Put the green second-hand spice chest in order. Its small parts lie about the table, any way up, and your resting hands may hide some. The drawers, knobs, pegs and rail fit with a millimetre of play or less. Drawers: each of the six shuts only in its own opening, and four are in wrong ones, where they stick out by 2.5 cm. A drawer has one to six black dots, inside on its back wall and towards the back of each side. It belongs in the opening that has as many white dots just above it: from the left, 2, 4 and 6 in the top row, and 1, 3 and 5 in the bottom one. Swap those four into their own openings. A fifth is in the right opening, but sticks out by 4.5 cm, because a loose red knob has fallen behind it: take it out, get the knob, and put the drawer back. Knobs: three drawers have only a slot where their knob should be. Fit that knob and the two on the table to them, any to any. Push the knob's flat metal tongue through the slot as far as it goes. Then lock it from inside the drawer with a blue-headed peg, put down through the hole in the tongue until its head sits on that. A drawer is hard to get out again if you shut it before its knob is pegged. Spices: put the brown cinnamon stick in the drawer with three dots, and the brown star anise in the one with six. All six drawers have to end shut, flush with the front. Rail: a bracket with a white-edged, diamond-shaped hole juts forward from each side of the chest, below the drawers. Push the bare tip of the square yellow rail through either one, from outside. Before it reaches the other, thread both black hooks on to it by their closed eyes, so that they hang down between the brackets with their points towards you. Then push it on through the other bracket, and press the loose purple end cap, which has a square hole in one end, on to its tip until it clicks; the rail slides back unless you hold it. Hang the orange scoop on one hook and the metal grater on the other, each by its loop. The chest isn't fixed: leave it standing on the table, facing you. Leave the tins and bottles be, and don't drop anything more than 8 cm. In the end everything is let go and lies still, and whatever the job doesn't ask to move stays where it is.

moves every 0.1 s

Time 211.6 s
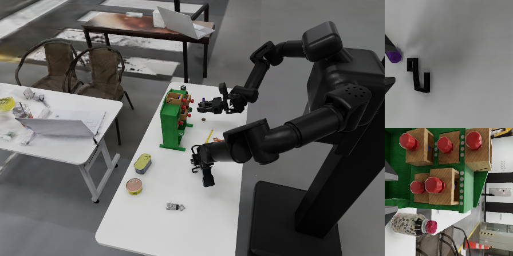C543 R506714521406527520520499598032e607662568 L505750454485582555403500474032e552640381

R491454491
R494472494
R496485498
R500498501
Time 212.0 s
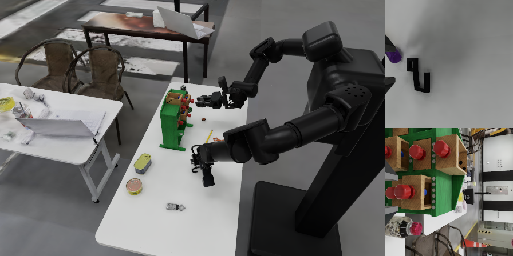C543 R504705519405526520521500598032e606659569 L505750454485582555403500474032e552640381

hold
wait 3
R491499501
R482500502501502501500
R480499502
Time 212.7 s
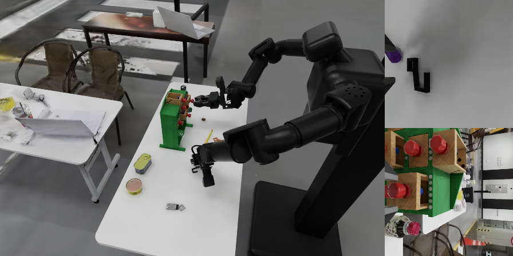C543 R501705520406525521522500598032e605659568 L505750454485582555403500474032e552640381

R484499501
R489499502
R493499501
R496499499499499501495
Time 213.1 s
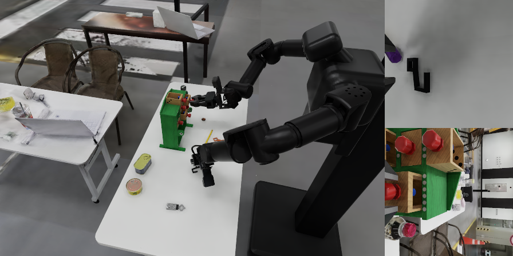C543 R496705521406525522523500597032e603659566 L505750454485582555403500474032e552640381

R498499499499499501495
R499499500500500500495
R500500500500500500495
R500500500500500500495
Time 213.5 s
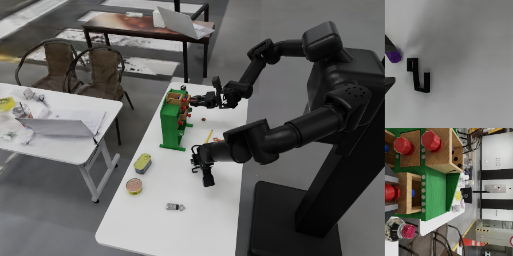C543 R496705520405524521522500598025e603659566 L505750454485582555403500474032e552640381

R499500500500500500495
R500500500500500500495
R500500500500500500495
R500500499500500500495
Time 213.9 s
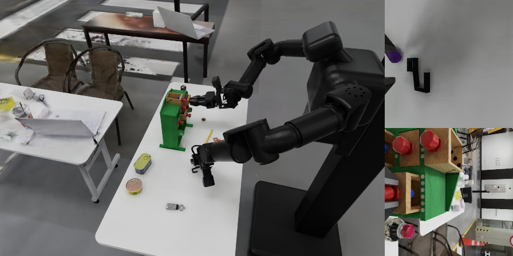C543 R496705521405524521522500598020e603659566 L505750454485582555403500474032e552640381

R500500499500500500495
R500500499500500500495
R500500500500500500495
R503500500500500500509
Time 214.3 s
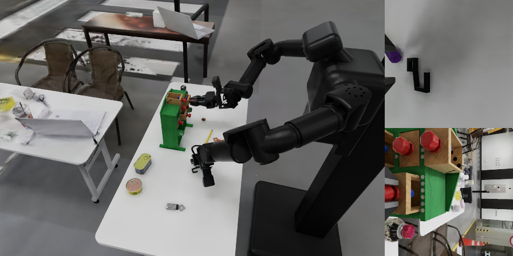C543 R496705520405524521522500598020e603659566 L505750454485582555403500474032e552640381

R506500500
R509500499
R510500499
R510501498
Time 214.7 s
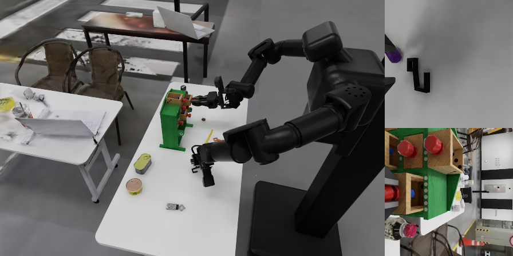C543 R499704520405524521522500598020e604659567 L505750454485582555403500474032e552640381

R506501500
R505501500
R506500500
R508500499
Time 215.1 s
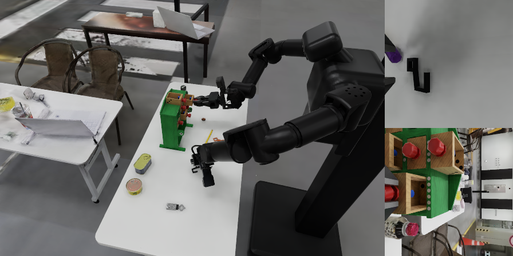C543 R501704519405524521522500598020e605659568 L505750454485582555403500474032e552640381

R508501499
R505501500
R502501500
hold
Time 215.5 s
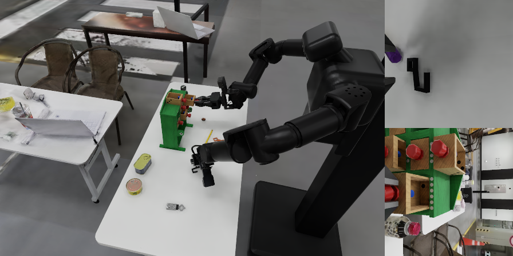C543 R503705519405524521522500598020e605659568 L505750454485582555403500474032e552640381

hold
R502500500500500500490
R503500500
R511500498
R519500497
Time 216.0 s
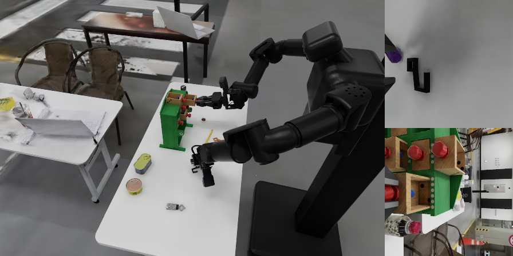C543 R505704518405524522522500598020e606659569 L505750454485582555403500474032e552640381

R524501495
R524501495
R520501483
R517501471
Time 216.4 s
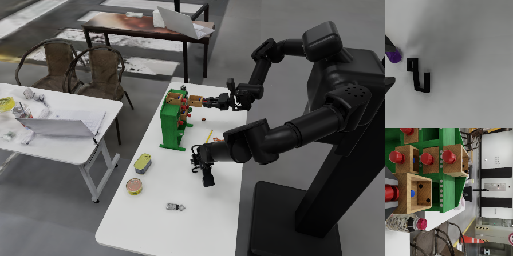C543 R514704515406524523523500597020e608661569 L505750454485582555403500474032e552640381

R512500469e498515488
R504500467e496517484
R499501467
R497499466
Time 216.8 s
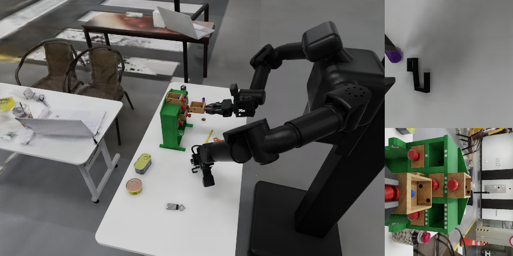C543 R516704502405524522522500597020e605666563 L505750454485582555403500474032e552640381

R492499467
R489499469e491515475
R489499470e494517476
R494501482
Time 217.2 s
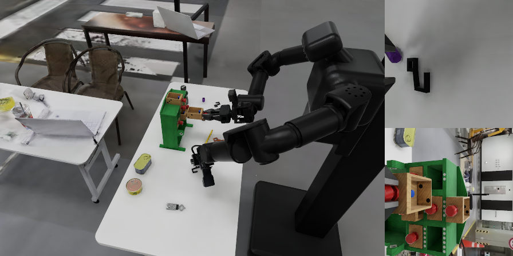C543 R512704491405524521522500598020e601671555 L505750454485582555403500474032e552640381

R492500488
R488499492
R487499492500499501490
R489498493e501507491
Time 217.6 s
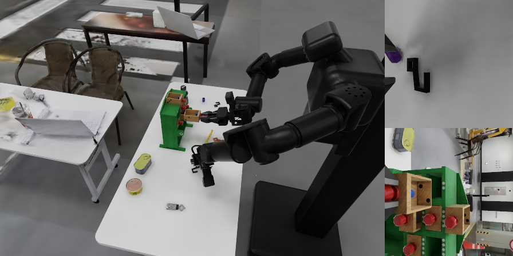C543 R508704487405524521521500598020e599672550 L505750454485582555403500474032e552640381

R491498495e502508492
R494500495
R494500496
R493500495
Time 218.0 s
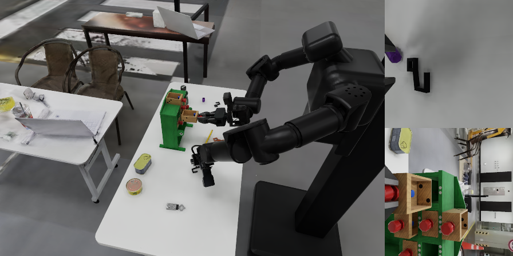C543 R506704485405524521521500598020e600674548 L505750454485582555403500474032e552640381

R493500496
R495499497e502506495
R497498499e504506497
hold
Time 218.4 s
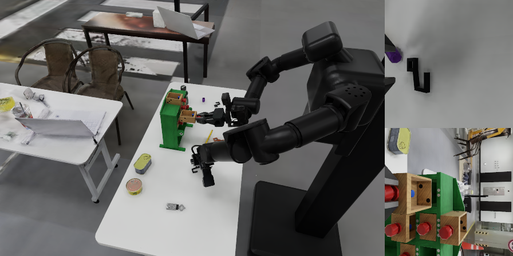C543 R504704485405524521522500598020e600675546 L505750454485582555403500474032e552640381

hold
hold
hold
R497500499501500503490
R494502499502501507490
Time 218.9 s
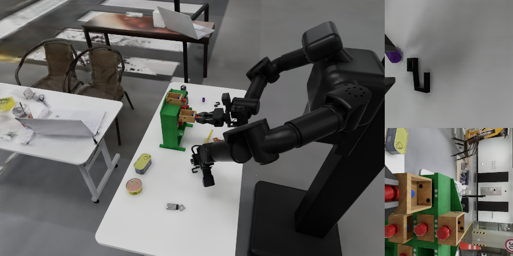C543 R503703485404520521522500598020e600676546 L505750454485582555403500474032e552640381

R496504500501501504490
R497505500
R495501501e503505496
R494499502e504506496
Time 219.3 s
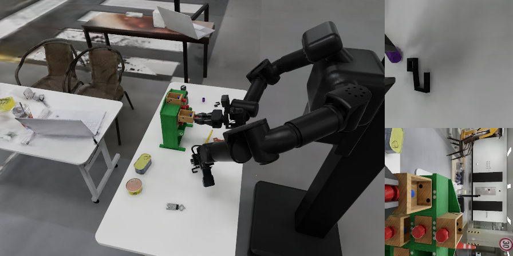C543 R502704485404518521522500598020e600677544 L505750454485582555403500474032e552640381

R498501502
hold
hold
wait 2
R498500500
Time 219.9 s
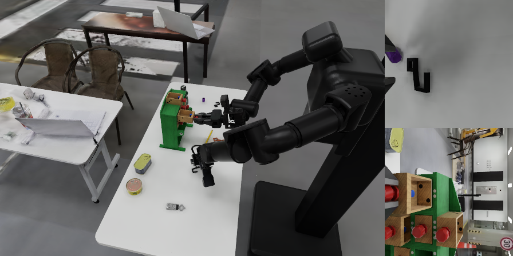C543 R501704485404518522522500598020e601678543 L505750454485582555403500474032e552640381

R497500500
R497500501
R497500501
R495500502
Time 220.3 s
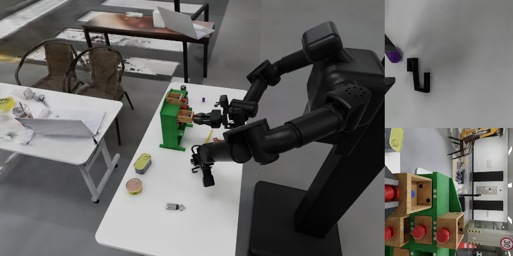C543 R500705485404518522522500598020e601679543 L505750454485582555403500474032e552640381

R493499502
R495498501e502503497
R498498500e503504498
hold
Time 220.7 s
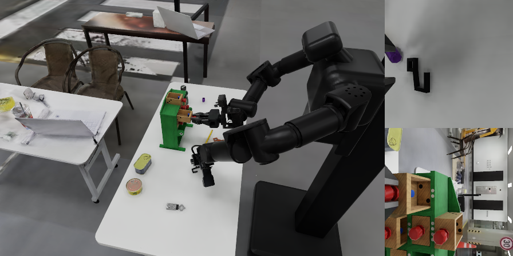C543 R498704486404518522522500597020e601679542 L505750454485582555403500474032e552640381

hold
hold
hold
R498500500500500501509
R495500501
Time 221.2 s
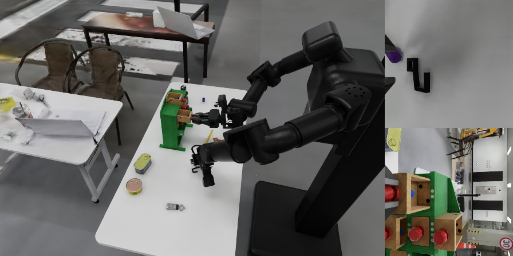C543 R498705485404518522522500598020e601679542 L505750454485582555403500474032e552640381

R487500504
R481499505
R477498507
R478498506
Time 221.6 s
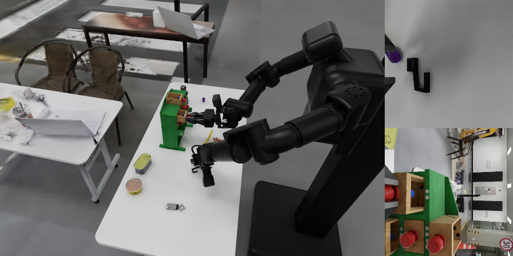C543 R491705487404518522522500598020e599678540 L505750454485582555403500474032e552640381

R486498504
R488498504
R487500503
R486499504
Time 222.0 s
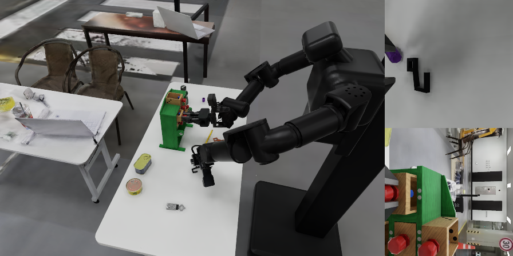C543 R486705488404517522522500598020e597677537 L505750454485582555403500474032e552640381

R491499503
R493499502
R493499502
R493499502
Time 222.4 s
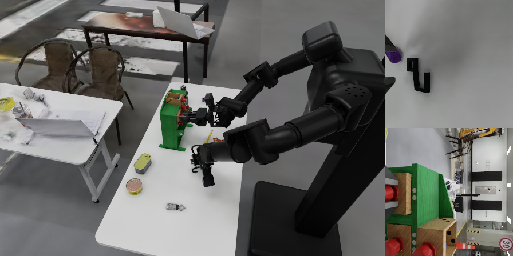C543 R483705489404517522522500598020e596677536 L505750454485582555403500474032e552640381

R496499502500500500514
R498499501500500500511
R499500501500500500507
hold
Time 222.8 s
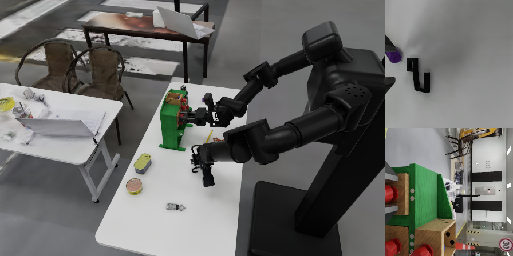C543 R483704489404517522522500598030e596677536 L505750454485582555403500474032e552640381

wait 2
R497500502
R494500502
R493499502
R496499501
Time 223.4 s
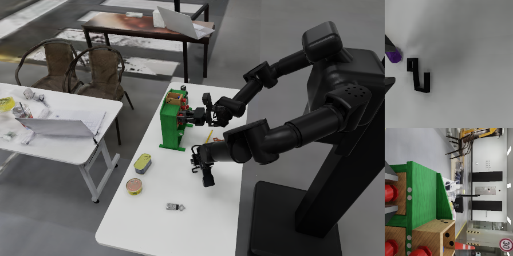C543 R481705489404517522522500598030e595676535 L505750454485582555403500474032e552640381

hold
hold
hold
R513499497
R527499494
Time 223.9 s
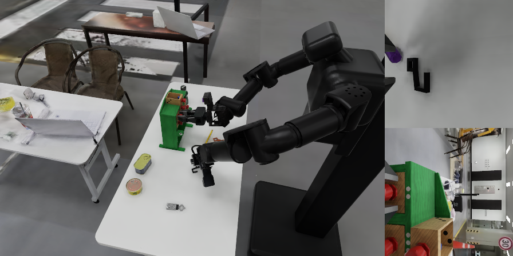C543 R483703489404517522523501597030e596677537 L505750454485582555403500474032e552640381

R533510502500500498500
R531520514500500495500
R526521520500500495500
R517514513
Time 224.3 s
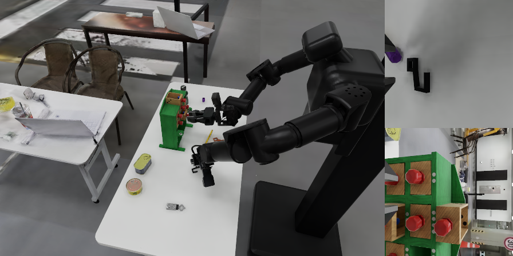C543 R494708493405521522523500597030e602678544 L505750454485582555403500474032e552640381

R512512511500500498500
R510512512499500498500
R510513513
R509512511500500498500
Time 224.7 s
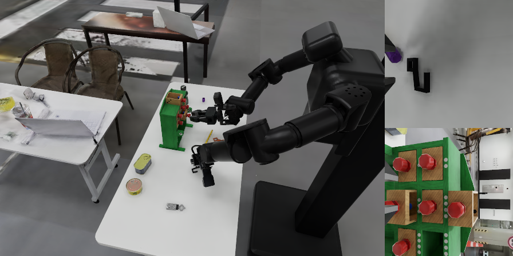C543 R497712498405523522523500597030e605679548 L505750454485582555403500474032e552640381

R507509507
R506507506500500498500
R506507505
R505507505
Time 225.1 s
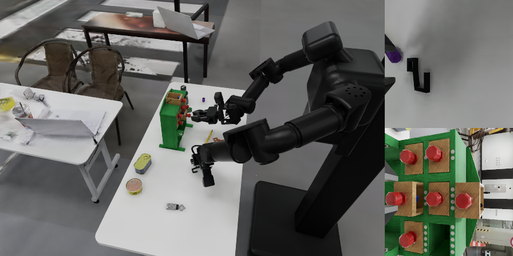C543 R498714501406524522523500597030e607679550 L505750454485582555403500474032e552640381

R505507505500499498500
R506507505
R504504503e506504502
R503503500e505504499
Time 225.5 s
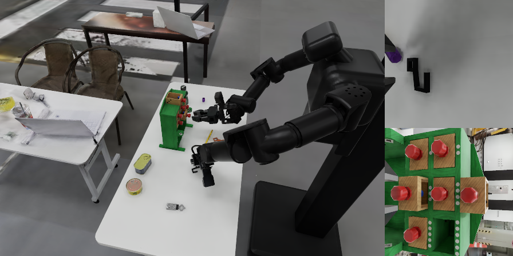C543 R499715502406525522522499598030e608679552 L505750454485582555403500474032e552640381

R503503499
R502502498
R502501498
hold
hold
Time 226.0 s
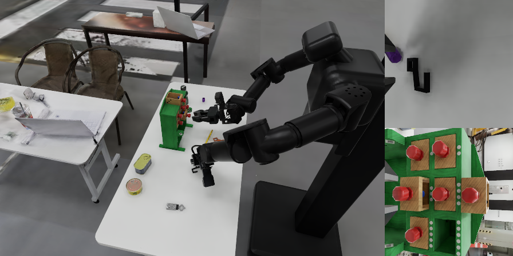C543 R500716502406526521522500598030e609680551 L505750454485582555403500474032e552640381

hold
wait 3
R491501503
R482502505500500502500
R481500505
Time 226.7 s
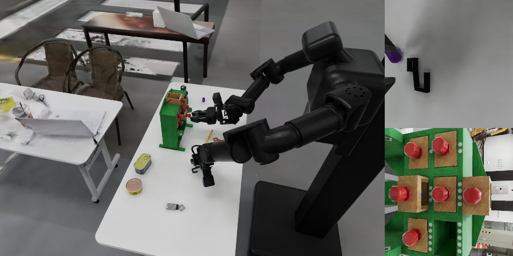C543 R496717503406525521522500598030e608680550 L505750454485582555403500474032e552640381

R485499504
R489498502
R492498502
R495498501500500500495
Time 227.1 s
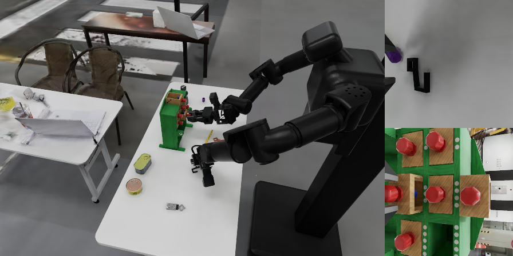C543 R493717504405525521522500598030e606680548 L505750454485582555403500474032e552640381

R497498501500500500495
R498498501500500500495
R499499501500500500495
R499499501500500500495
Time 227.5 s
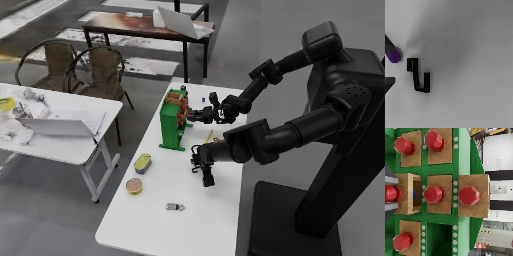C543 R492717504405525521522499598024e606680548 L505750454485582555403500474032e552640381

R499499500500500500495
R499499500500500500495
R500500500500500500495
R500500500500500500495
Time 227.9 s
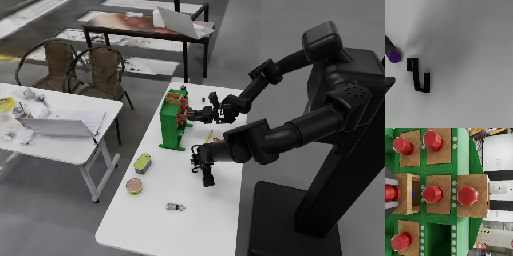C543 R492716504405525521522499598020e606679548 L505750454485582555403500474032e552640381

R500500500500500500495
R500500500500500500495
R503500499500500500509
R506500499
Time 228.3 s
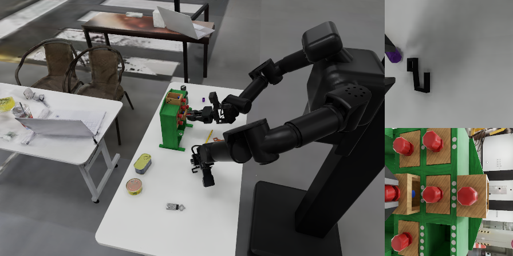C543 R492716504405524521522500598020e606679548 L505750454485582555403500474032e552640381

R509500498
R511501498
R510501497
R507501498
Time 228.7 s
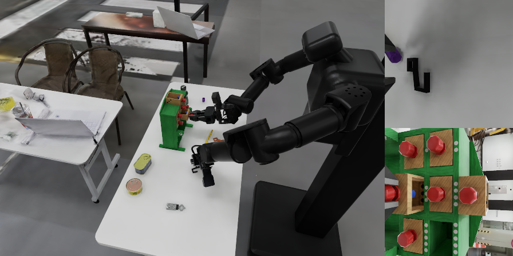C543 R495716503405524521522500598020e607680550 L505750454485582555403500474032e552640381

R506501499
R507501499
R509502498
R509501498
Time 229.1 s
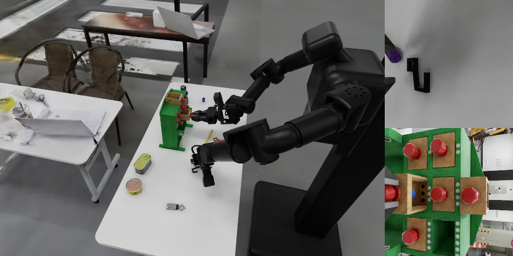C543 R498716502405525521522500598020e608680550 L505750454485582555403500474032e552640381

R506501499
R502501500
hold
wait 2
R502501499500500500490
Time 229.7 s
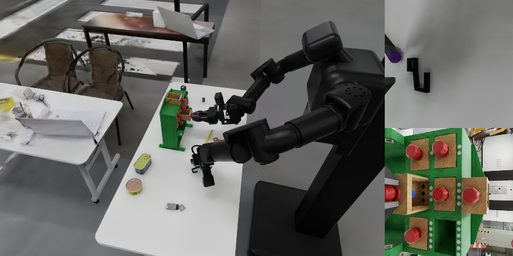C543 R499716502405525521522500598020e609680551 L505750454485582555403500474032e552640381

R503501499
R513500497
R522499495
R526501493
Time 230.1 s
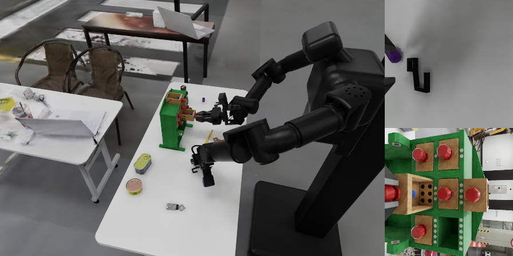C543 R504716501405524522522499598020e611681553 L505750454485582555403500474032e552640381

R526502493
R527494504
R528486514
R519487515500500501490
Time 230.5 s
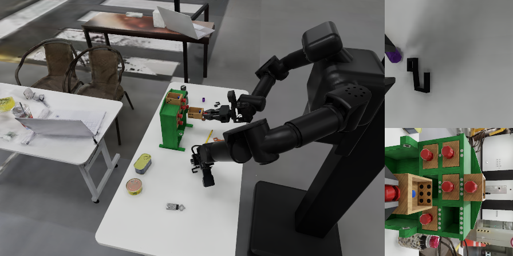C543 R514713503405524521522500598020e617679559 L505750454485582555403500474032e552640381

R511484520e517495518
R509479528500501501490e519490522
R501481527
R494490516
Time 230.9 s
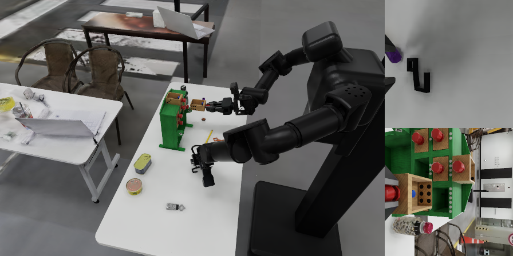C543 R517707512405524522523500597020e622676566 L505750454485582555403500474032e552640381

R491493508
R492493508
R493495507
R493495506
